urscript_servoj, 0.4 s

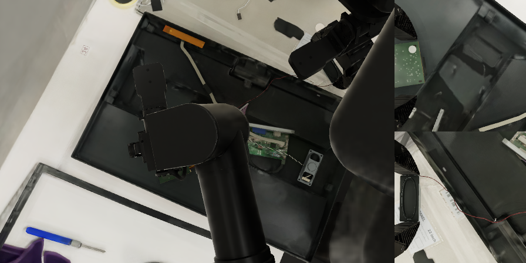R joints 16 -66 45 -133 -44 67 -20, 64 -273 23, 0 1 -100, 82 -57 0, 70. L joints -10 3 -52 -97 -55 89 -60, 297 19 37, 9 -11 -99, -80 -60 0, 81. Camera 178 127 980, 8 -16 -98, -91 -42 0
servoj([0.2785, -1.1470, 0.7801, -2.3284, -0.7671, 1.1700, -0.3469]) # right
rq_move(86) # right
servoj([-0.1676, 0.0469, -0.9009, -1.6859, -0.9620, 1.5530, -1.0486]) # left
rq_move(58) # left

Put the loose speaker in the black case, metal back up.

servoj([0.2917, -1.1748, 0.7468, -2.3611, -0.8215, 1.1717, -0.3692]) # right
rq_move(185) # right
servoj([-0.1089, 0.0908, -0.8701, -1.8007, -0.9620, 1.5148, -1.0462]) # left
rq_move(57) # left
